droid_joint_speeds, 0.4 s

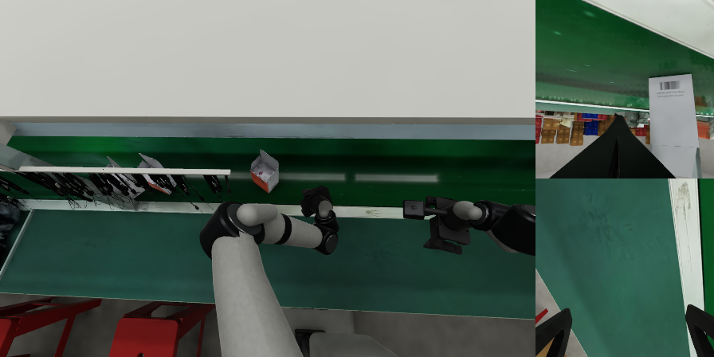R joints -65 82 -72 -139 12 58 -60, 297 -228 195, -8 3 -100, 97 -23 -8, 89. L joints -72 19 -114 -99 -59 50 -70, 438 88 76, 63 38 -67, -51 86 0, 0. Camera 171 174 794, 41 6 -91, 4 -100 -4

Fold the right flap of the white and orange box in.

[0.00, 0.00, 0.00, 0.00, 0.00, 0.00, 0.00, 0.01, 0.08, 0.02, 0.05, 0.10, 0.07, 0.09, -0.07, 0.54]
